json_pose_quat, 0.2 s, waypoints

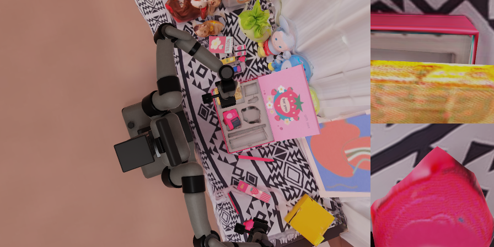R 268 -539 119, 0 0 -100, 58 81 0, 76. L 337 103 115, -3 1 -100, 7 100 1, 77. Base. Camera 123 79 2000, 0 -2 -100, 94 -33 1
{"right": {"position": [0.268, -0.539, 0.119], "rotation": [0.002, -0.305, -0.952, 0.002], "gripper": 0.076}, "left": {"position": [0.337, 0.103, 0.115], "rotation": [0.013, -0.034, -0.999, -0.005], "gripper": 0.077}, "base": [0.000, 0.000, 0.000]}

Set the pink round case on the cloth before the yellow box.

{"right": {"position": [0.248, -0.584, 0.085], "rotation": [0.003, -0.303, -0.953, -0.002], "gripper": 0.062}, "left": {"position": [0.339, 0.079, 0.109], "rotation": [0.006, -0.036, -0.999, 0.000], "gripper": 0.063}, "base": [0.000, 0.000, -0.002]}
